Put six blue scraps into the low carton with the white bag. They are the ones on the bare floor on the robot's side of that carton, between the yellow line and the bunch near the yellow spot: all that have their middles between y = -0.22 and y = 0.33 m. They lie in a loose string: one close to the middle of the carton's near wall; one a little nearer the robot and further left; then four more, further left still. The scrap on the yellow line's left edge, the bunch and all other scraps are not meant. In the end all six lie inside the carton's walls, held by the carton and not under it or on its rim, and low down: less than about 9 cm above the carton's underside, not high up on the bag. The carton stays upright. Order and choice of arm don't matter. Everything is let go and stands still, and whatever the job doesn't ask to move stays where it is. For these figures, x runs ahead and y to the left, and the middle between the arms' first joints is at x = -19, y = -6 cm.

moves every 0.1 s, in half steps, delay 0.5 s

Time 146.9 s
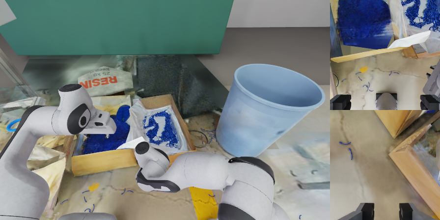C545 R476721337501600506543494590028e558608278 L422644349498600498600502500078e423612233

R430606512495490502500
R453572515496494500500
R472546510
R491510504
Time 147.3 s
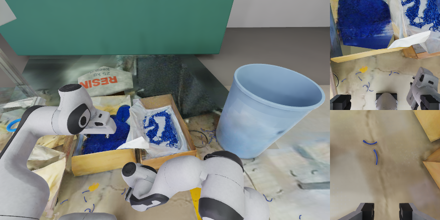C545 R460740320501600504536495593028e544614286 L422644349498600498600502500078e423612233

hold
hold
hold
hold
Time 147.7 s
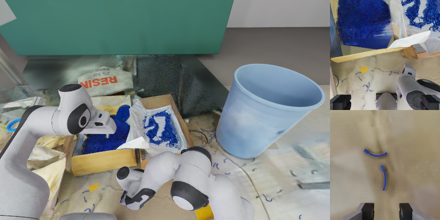C545 R449760322501600500531500595028e528628298 L422644349498600498600502500078e423612233

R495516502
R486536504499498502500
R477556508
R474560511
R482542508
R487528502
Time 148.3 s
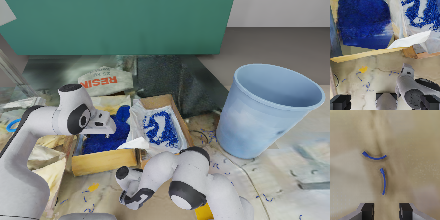C545 R448761322501600500531499595028e526630299 L422644349498600498600502500078e423612233

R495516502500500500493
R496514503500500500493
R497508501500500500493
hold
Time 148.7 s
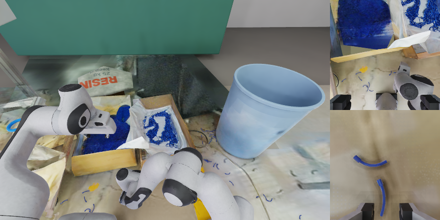C545 R444771324500600500530500595028e522636302 L422644349498600498600502500078e423612233

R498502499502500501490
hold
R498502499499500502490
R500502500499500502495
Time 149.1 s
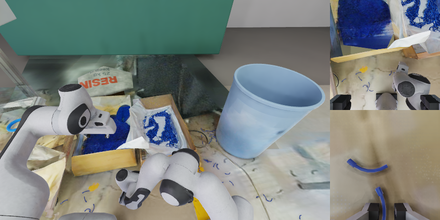C545 R443774324501600500530500595017e519639303 L422644349498600498600502500078e423612233

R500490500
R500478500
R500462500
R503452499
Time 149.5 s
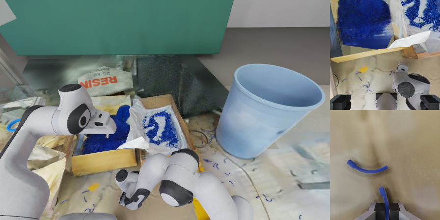C545 R443774324501600500530499595004e519639303 L422644349498600498600502500078e423612233

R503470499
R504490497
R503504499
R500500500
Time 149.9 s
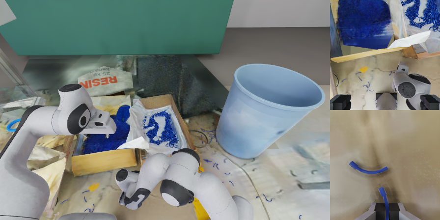C545 R443772324500600500530500595004e520638303 L422644349498600498600502500078e423612233

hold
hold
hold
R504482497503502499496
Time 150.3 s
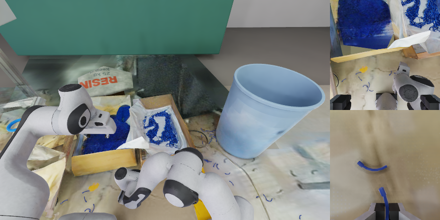C545 R443767324500600500530500595004e522635302 L422644349498600498600502500078e423612233

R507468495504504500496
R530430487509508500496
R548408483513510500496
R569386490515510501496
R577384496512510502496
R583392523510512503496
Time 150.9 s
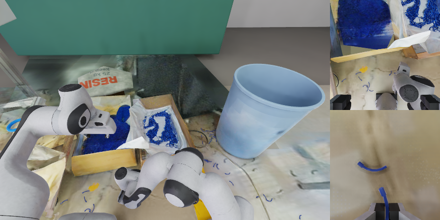C545 R443766324500600501531499595004e524633300 L422644349498600498600502500078e423612233

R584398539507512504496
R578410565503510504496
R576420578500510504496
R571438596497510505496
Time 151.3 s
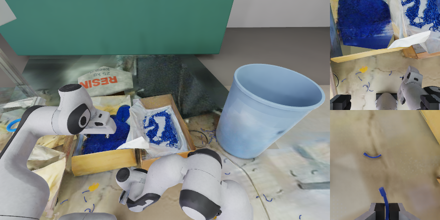C545 R453746322498600509537492592004e537619290 L422644349498600498600502500078e423612233

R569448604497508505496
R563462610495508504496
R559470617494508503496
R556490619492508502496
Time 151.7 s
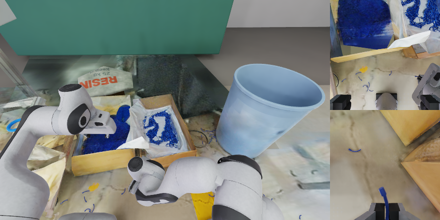C545 R470725332496599514545489588004e556608279 L422644349498600498600502500078e423612233

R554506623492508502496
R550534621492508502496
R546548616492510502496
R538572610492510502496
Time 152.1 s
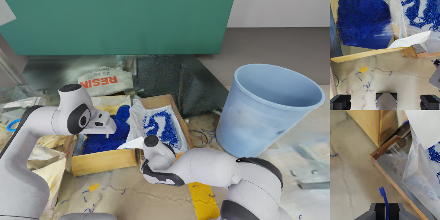C545 R484714355494599513552493585004e562607278 L422644349498600498600502500078e423612233

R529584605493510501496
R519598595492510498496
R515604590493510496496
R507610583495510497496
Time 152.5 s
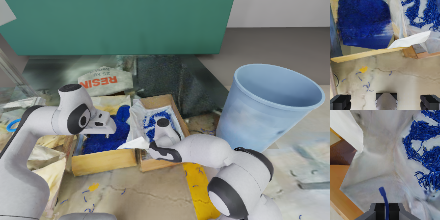C545 R497717380492599507558498582004e559611290 L422644349498600498600502500078e423612233

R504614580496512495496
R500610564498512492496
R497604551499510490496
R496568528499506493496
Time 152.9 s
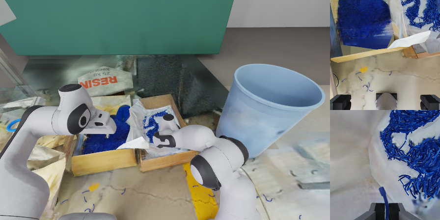C545 R504736400493600502564503577004e551622310 L422644349498600498600502500078e423612233

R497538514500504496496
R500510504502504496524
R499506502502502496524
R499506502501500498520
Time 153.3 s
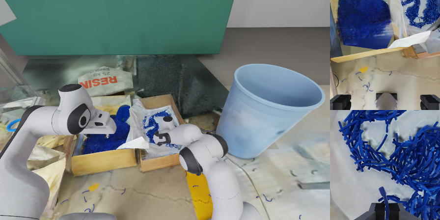C545 R505760414497600499570502571004e545639326 L422644349498600498600502500078e423612233

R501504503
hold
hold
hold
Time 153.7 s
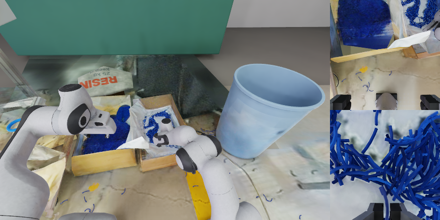C545 R505767417500600499573501569017e542647330 L422644349498600498600502500078e423612233

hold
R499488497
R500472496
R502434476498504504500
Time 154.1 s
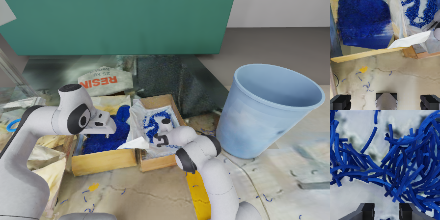C545 R505768417500600499573500569027e542646330 L422644349498600498600502500078e423612233

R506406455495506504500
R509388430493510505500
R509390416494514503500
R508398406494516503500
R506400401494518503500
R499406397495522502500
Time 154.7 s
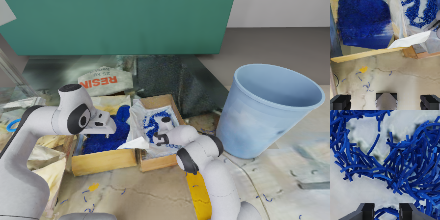C545 R505759415499600499574501568027e543641326 L422644349498600498600502500078e423612233

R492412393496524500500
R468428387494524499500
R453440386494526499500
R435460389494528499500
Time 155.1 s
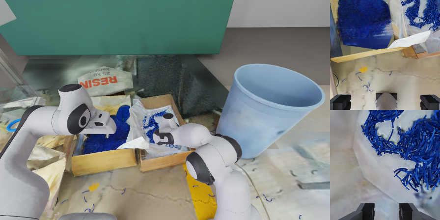C545 R506737398496600495580506559027e551623310 L422644349498600498600502500078e423612233

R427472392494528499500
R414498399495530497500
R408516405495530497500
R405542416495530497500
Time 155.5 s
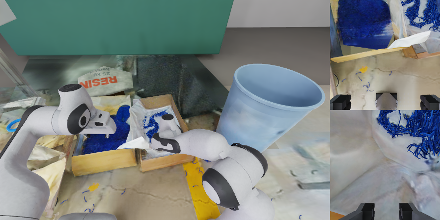C545 R501719377494599492590509544027e558611292 L422644349498600498600502500078e423612233

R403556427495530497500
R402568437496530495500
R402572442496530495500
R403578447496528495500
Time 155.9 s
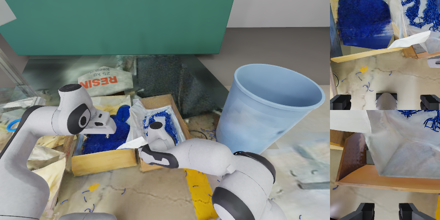C545 R485715354494599489597509523027e559609284 L422644349498600498600502500078e423612233

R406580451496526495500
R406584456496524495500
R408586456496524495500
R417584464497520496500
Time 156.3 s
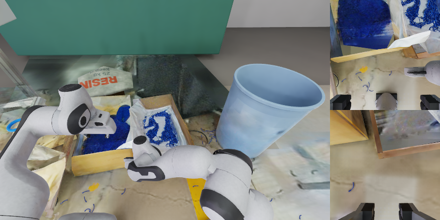C545 R464727339494599486600506500027e548613287 L422644349498600498600502500078e423612233

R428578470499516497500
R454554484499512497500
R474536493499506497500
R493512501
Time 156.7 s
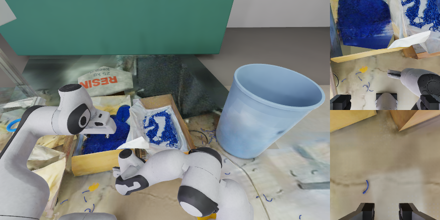C545 R445745328494599484598502480027e532623294 L422644349498600498600502500078e423612233

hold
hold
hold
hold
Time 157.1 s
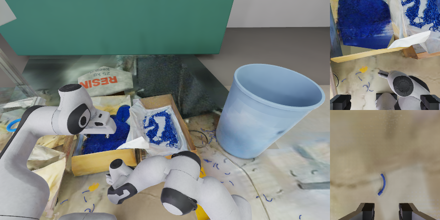C545 R432759322495598483595500470027e520635297 L422644349498600498600502500078e423612233

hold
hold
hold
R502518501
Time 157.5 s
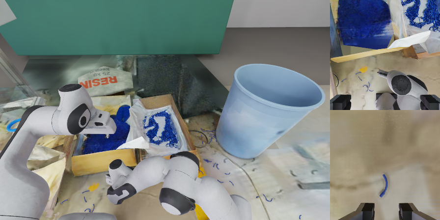C545 R431760322495598483595500470027e519636297 L422644349498600498600502500078e423612233

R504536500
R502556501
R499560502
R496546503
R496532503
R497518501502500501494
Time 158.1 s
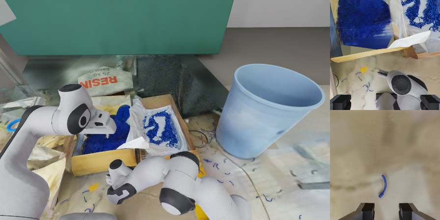C545 R432762322496598483595499470027e518637297 L422644349498600498600502500078e423612233

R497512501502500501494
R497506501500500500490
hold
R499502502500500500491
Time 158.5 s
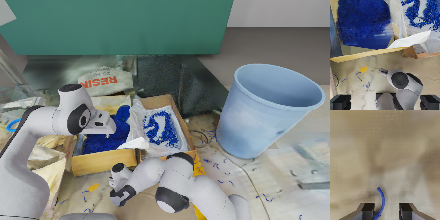C545 R433772322496598483595499470027e515642299 L422644349498600498600502500078e423612233

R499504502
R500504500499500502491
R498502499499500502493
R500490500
